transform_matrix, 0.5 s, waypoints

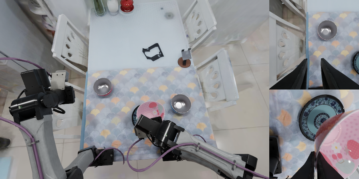R 126 -95 171, 26 0 -97, 95 17 25, 4. L 282 279 317, 48 1 -88, 1 -100 0, 22. Camera 55 -5 885, 36 -1 -93, -7 -100 -2
right matrix: -0.163 0.953 0.256 0.126 0.986 0.168 0.003 -0.095 -0.040 0.253 -0.967 0.171; gripper: 0.004
left matrix: 0.876 0.007 0.482 0.282 0.005 -1.000 0.005 0.279 0.482 -0.002 -0.876 0.317; gripper: 0.022

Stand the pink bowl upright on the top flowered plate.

right matrix: -0.172 0.924 0.340 0.128 0.985 0.167 0.046 -0.088 -0.015 0.343 -0.939 0.128; gripper: 0.000
left matrix: 0.876 0.006 0.482 0.282 0.004 -1.000 0.005 0.279 0.482 -0.003 -0.876 0.317
